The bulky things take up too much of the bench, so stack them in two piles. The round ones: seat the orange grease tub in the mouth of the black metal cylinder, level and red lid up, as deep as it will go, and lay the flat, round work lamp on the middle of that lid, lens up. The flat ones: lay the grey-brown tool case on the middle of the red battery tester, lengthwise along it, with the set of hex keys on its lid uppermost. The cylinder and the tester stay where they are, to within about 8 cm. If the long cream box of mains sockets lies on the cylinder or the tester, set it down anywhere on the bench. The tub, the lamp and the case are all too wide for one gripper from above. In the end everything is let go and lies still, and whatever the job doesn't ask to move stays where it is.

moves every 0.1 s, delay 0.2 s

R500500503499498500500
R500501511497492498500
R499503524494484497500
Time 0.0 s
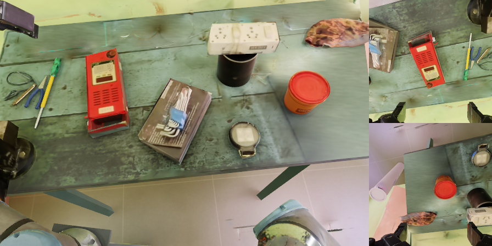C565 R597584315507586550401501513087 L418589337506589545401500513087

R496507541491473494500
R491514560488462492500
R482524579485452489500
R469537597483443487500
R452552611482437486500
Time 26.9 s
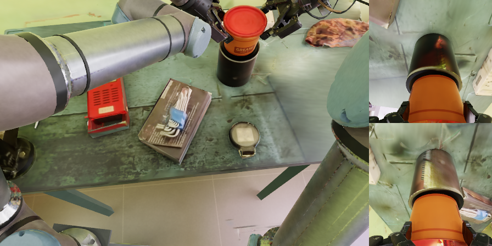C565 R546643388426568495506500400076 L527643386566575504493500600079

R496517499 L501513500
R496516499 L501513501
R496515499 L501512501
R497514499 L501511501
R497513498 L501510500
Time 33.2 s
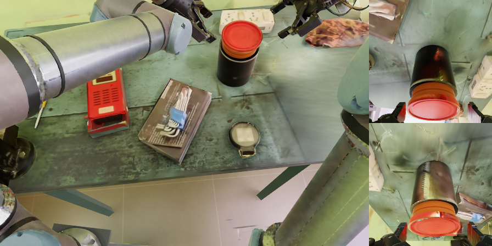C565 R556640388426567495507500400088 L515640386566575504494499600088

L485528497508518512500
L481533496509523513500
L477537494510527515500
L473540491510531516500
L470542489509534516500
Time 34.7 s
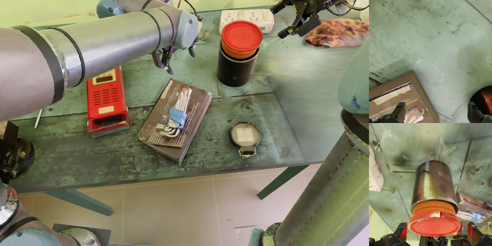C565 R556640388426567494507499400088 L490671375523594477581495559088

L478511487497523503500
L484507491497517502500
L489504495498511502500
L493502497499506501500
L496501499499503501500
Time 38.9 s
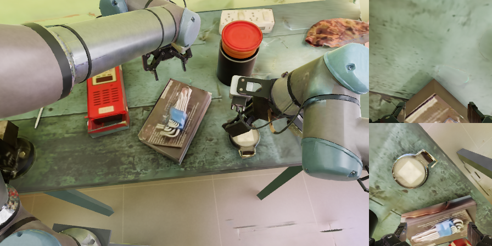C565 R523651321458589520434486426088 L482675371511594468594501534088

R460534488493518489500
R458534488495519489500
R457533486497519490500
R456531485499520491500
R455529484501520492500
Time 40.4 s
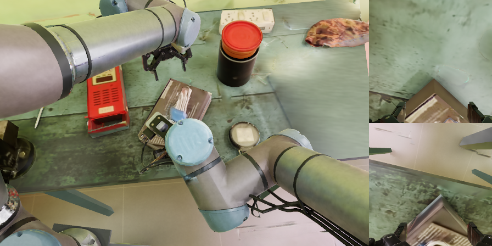C565 R489674309489594532405499470088 L482675371511594468594501534088

R497501499
hold
hold
hold
hold
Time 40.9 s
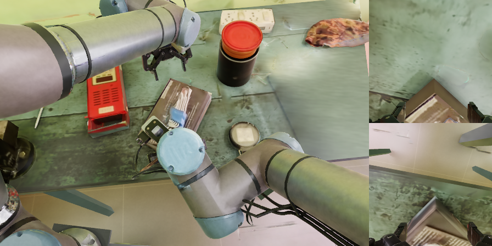C565 R487674308490594533404500473088 L482675371511594468594501534088

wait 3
R500506501 L501505498
R500512502 L501511496
R499517503 L502517495
R499521503500499500500 L502521493
R499522503 L502523492500499500500
R500522503 L502523492
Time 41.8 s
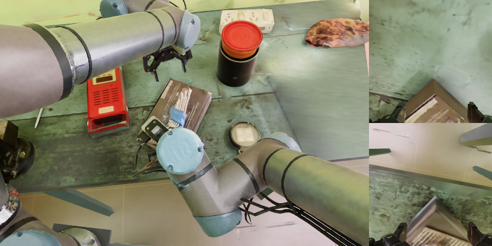C565 R487677309490594533404500473088 L482677370511594468594500534088

R500521503 L502522493
R500519503 L502521493
R500515502 L501516495
R500512502500499500488 L501514495500500500488
R500511502500499500488 L501512496500500500488
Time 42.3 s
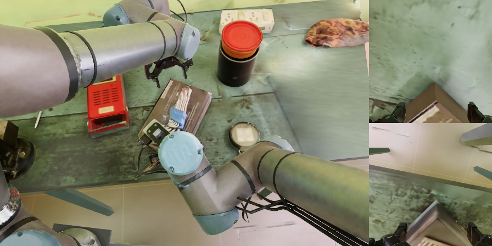C565 R487683310490594533404500472088 L483683368512594469594500535088

R500507501500500500483 L501509497500500500483
R500504500500500500483 L501506498499500500483
R500501500500500501490 L500503498499500500488
R500499499500500501491 L500501499499500500491
R500498499500500500491 L500499499500500500490
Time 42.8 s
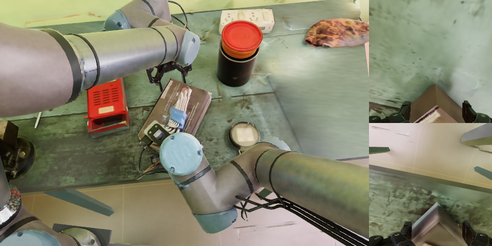C565 R487685310490594533404500471071 L483685367512594469594500535072

R500498499500500500492 L500498500500500500492
R500497500500500500491 L500497500500500500490
R500496500500500500491 L500497500500500500491
R500496501500500500460 L500496499500500500460
R499495501501500500460 L500496498499500500460
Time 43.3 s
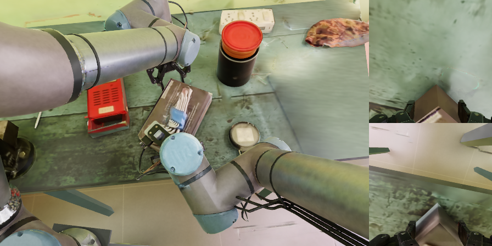C565 R487685310490594532404500471065 L483685368512594469594500535064

R499484502501500501460 L500485498499500500460
R499473502 L500475498499500500460
R499474503 L500476499500500500460
R499479503 L500481499
R499486503 L500488499
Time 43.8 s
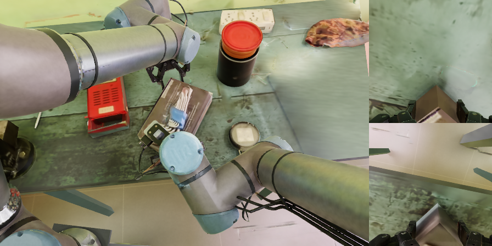C565 R487682309490594532404500471064 L483682367511594469594500535061

R499491503 L500493499
R499494503 L500496498
R499495503 L500498498
R499496503 L500498498
R500496503 L500499498
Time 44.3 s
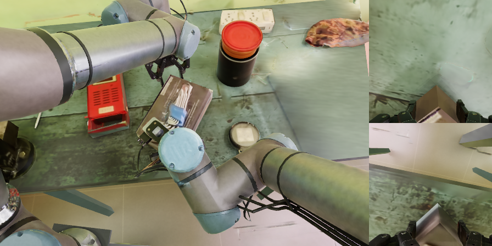C565 R487679309490594532404499471064 L483679368512594469594500535061

R500497503
R497485505 L496487500499499500490
R495473506501498500490 L492476501499498500490
R485461513501494500490 L473464507499493500490
R476452520501489500490 L456455512499489500490
R468448525501486500490 L441450516499485500490
R463445529501483501490 L431448518499483500490
R460444532501482501490 L426447519499482500490
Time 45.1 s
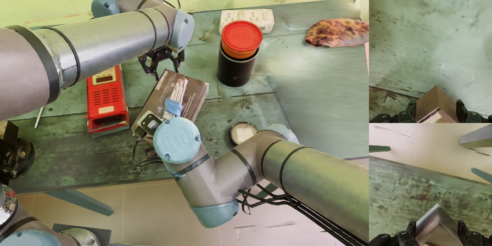C565 R483671312488594531406500466064 L476670370513594470591500540060

R468456525501486501490 L442459514499486500490
R467456526501486501490 L441459514500486500490
R466455528501485501490 L439458514500485500490
R462452531501484501490 L433454515500483499490
R459448534501482501490 L428449516500482499490
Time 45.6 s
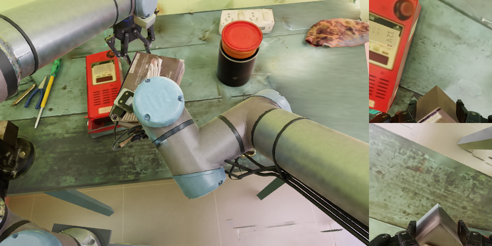C565 R473657320483594528413499451064 L456657376518594472584500555060

R467459527501486501490 L444460511499486499490
R466457528501486501490 L442458511499485499490
R475469521501490501490 L460470507499489500490
R482477515501493501490 L472478504499493500490
R489486510501496500490 L485487501499496500490
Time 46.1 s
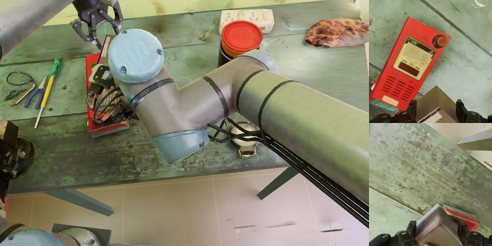C565 R463644329478594525422499437064 L438644382522594476574500568060

R494491506 L493493499
R496494504 L497496498
R498496503 L499497498
R498496503 L500498498
R499497503 L501498498
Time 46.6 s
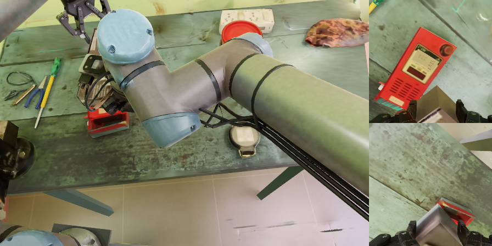C565 R461642331478594524424499435063 L434642383523594476571500570059

R499497503 L501499498
R499497503 L501499498
R496500505501498501490 L496502498500498499490
R493503507501497501490 L491505499500497499490
R490505508501496501490 L486508500500496499490
R488507510501495501490 L483509501500495499490
R487508511501495501490 L481510501499495500490
R487508511501495501490 L480511501499495500490
R487509511501495501490 L480512501499495500490
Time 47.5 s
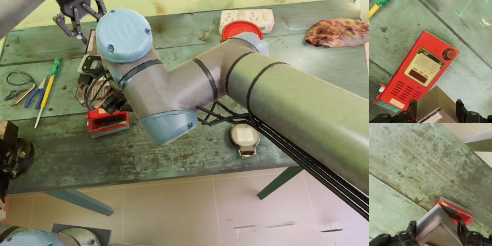C565 R459644332477594524427499432063 L430643383524594478569499573059

R488507510501495501490 L482511500499495500490
R488507510501495501490 L482512500499495500490
R487507510501495501490 L482512500499495500490
R487508511501495501490 L481512501499495500490
R486508511502495501490 L480513501499495500490
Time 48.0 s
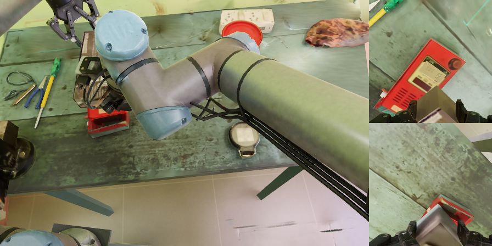C565 R456647335476594522430499428063 L424646384525594479565500576059

R486509511502495501490 L480513501499494499490
R485509511502495501490 L479513501499494499490
R485509511501495501490 L479513500499494499490
R487507510501495501490 L483511500499495500490
R488509510501495501490 L484513500499495500490
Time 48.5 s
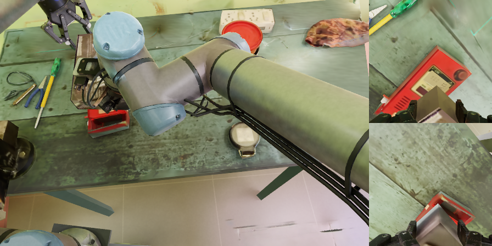C565 R452650338474594521434499425063 L418650385526594480560500580058

R488510510501496501490 L485514500499496500490
R488512510501496501490 L485516500499496500490
R488513510501496501490 L484518500499496500490
R487514510501496501490 L484518500499496499490
R487514510501495501490 L484519499499495499490
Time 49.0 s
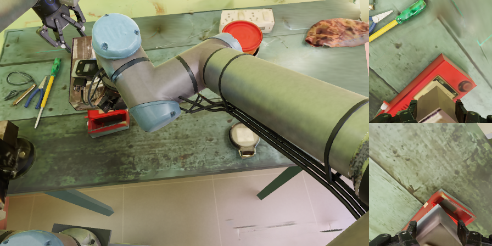C565 R449654340473594520438499422063 L412654386527594481557500582058

R487514510501495501490 L484519499500495499490
R490510508501496501490 L488515499500496499490
R492512506 L492516499
R495514505 L496518499
R496517504 L499521498
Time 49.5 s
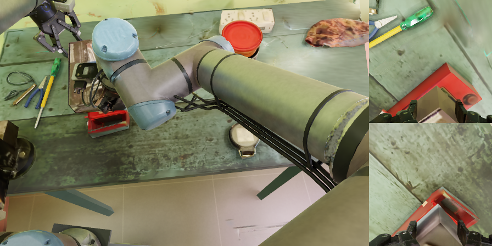C565 R446659342473594519442499419063 L407659386528594483553499585058

R497519503 L501523498
R498521502 L502525498
R498518502 L502522498
R498515502 L502519497
R498513502 L502517497
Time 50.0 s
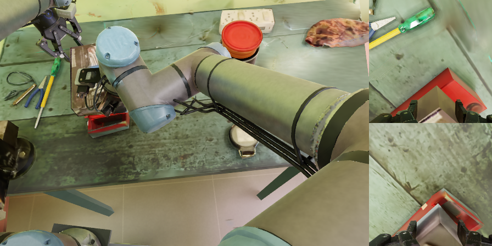C565 R446666342472594519442499418063 L407665387528594484552499585057

R498510502 L502514497
R498507502 L502511498
R498504502 L502508498
R498501502 L502505498
R498499502501500501525 L502503498499500500530
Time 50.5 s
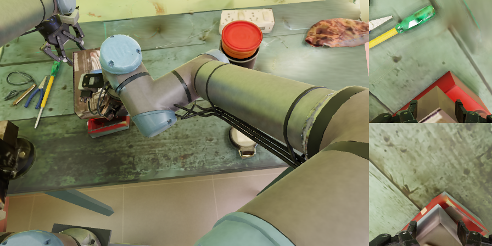C565 R446670342472594518442499418063 L407669387528594484552499585057

R499498501501500501525 L501502498499500500530
R499498501501500501525 L500502498499500500530
R500498500501500501525 L499502499499500500530
R507477495500500500519 L493479503499500500526
R512455491 L487456507499500500508
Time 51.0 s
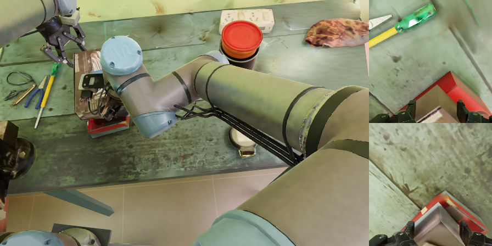C565 R446670343472594519442499418084 L407670386529594483552499585079

R517433488 L482434511
R521419485 L478418513
R517433489 L482433510
R512453491 L487452506
R507472495 L492472503
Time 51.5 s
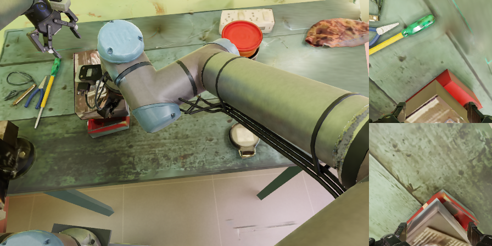C565 R450654340472594519442499418088 L403654389529594482552500585087

R503486497 L495485501
R501493499 L497493501
R500496499 L499499500
R500497500 L501503500
L501505500
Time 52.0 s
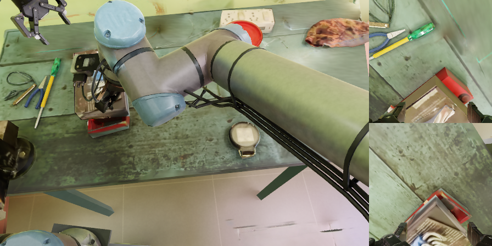C565 R451647339472594519442499418088 L401646390529594482552500585087

L502506500
L502506499
L502504499
L501503500
hold
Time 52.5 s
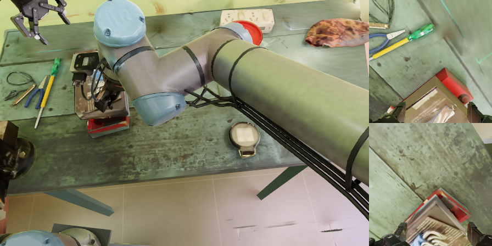C565 R451647339472594519442499418088 L401647390529594482552500585087

hold
hold
hold
hold
hold
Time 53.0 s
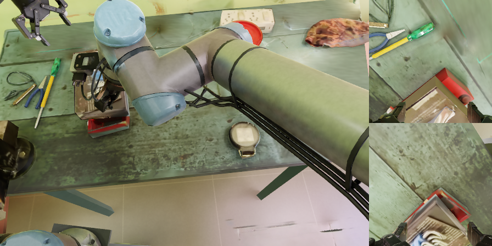C565 R451647339472594519442499418088 L401648390529594482552500585087

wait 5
R501501500
R503501500501499500500
R506502500501497499500
R511503501502495498500
R515503501502492497500
R520504502503489496500
R524506502504487495500
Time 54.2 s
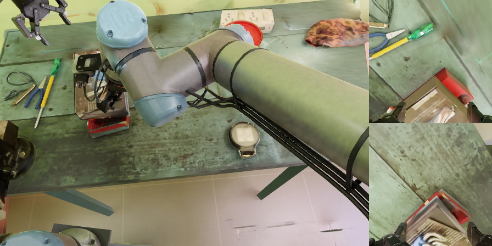C565 R453648339472594519444501417088 L401647390529594482552500585087

R529507502504484494500
R533509502505482493500
R537509502505479492500
R540510502505477491500
R543511501505476491500
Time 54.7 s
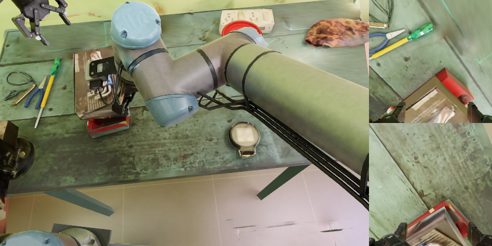C565 R461650340475595519458507409088 L401647390529594482552500585087

R546513499505474490500
R548514498505472490500
R550514496505471490500
R552515495504469490500
R553515494504468489500
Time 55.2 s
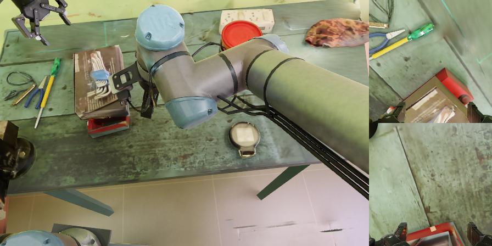C565 R474654340480596517485515402088 L401647390529594482552500585087

R554516492503467489500
R554516490503466489500
R555517488502465489500
R555517486502465490500
R554517484502464490500
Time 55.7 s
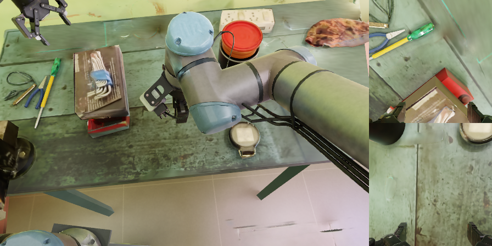C565 R490658337485598515521518404088 L401647390529594482552500585087

R553517483501464490500
R552518481501464491500
R551518480500464491500
R550518479499464491500
R548517478499465492500
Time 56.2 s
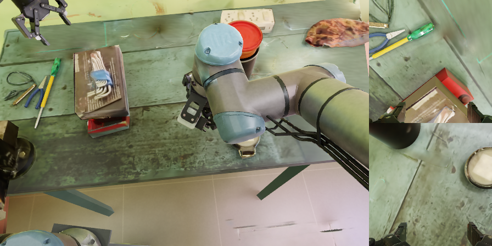C565 R506664332490599511556515419088 L401647390529594482552500585087

R546517477498465492500
R544516476498466493500
R541516476498467494500
R539515476498468495500
R536515476498470495500
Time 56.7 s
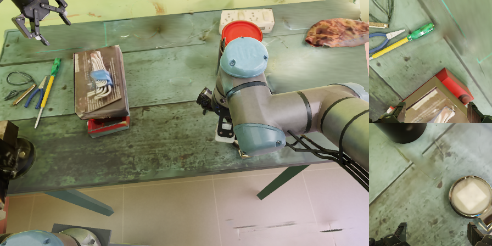C565 R520669325495600507583508444088 L401647390529594482552500585087

R533514476497471496500
R531513477497473496500
R528512478497475496500
R525511479497477497500
R522510481498479497500
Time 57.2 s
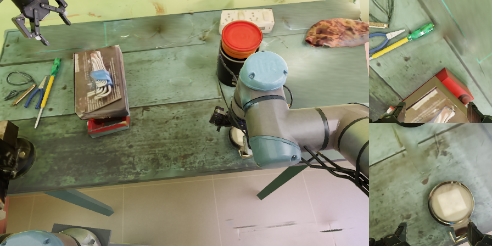C565 R529673319498600504595503469088 L401647390529594482552500585087

R519509483498481498500
R517508485498483498500
R514507487498486499500
R511505490499489499500
R508504492499492500500
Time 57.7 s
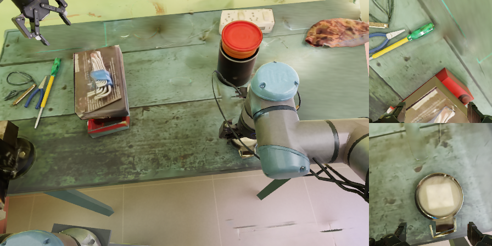C565 R536676313500600500600500492088 L401647390529594482552500585087

R505502495499495500500
R503501497
R501500498
hold
hold
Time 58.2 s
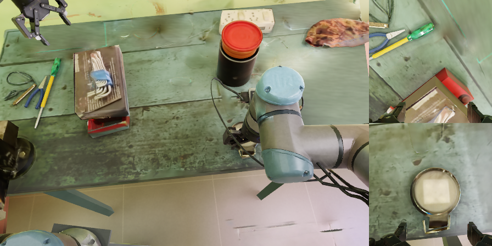C565 R538677311500600500600500499088 L401647390529594482552500585087

hold
hold
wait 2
R500506500500500500479
R500512500500500500479
R500516500500500500479
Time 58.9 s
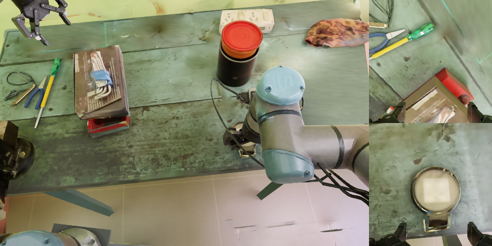C565 R538677311500600499600500499088 L401647390529594482552500585087

R500520500
R500521500500500500494
R500521500
R500521500
R500520500
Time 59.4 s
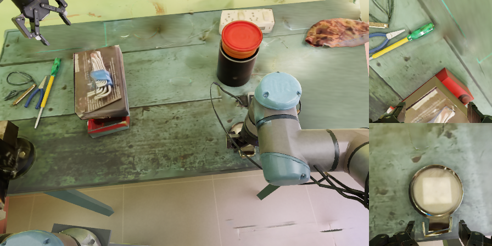C565 R538682311500600499600500499066 L401647390529594482552500585087

R500518501
R500515501500500500492
R500513501500500500492
R500509500500500500486
R500505500500500500486
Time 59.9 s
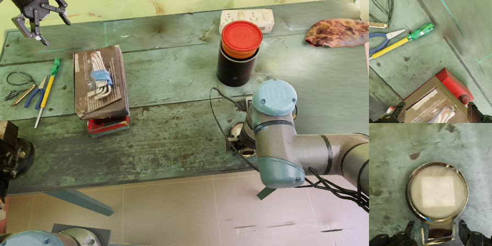C565 R538688311500600499600500499066 L401647390529594482552500585087

R500502500500500500488
R500500500500500500489
R500498500500500500460
R500498500500500500460
R500487500500500500460
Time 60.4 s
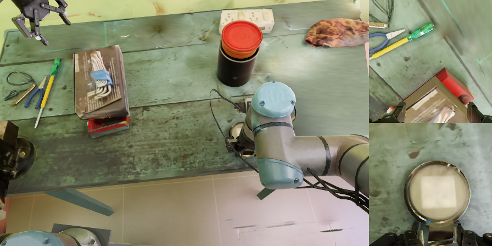C565 R538689311500600499600500499050 L401647390529594482552500585087

R500476501501500500460
R500477502501500500460
R500481502
R500488502
R500494502
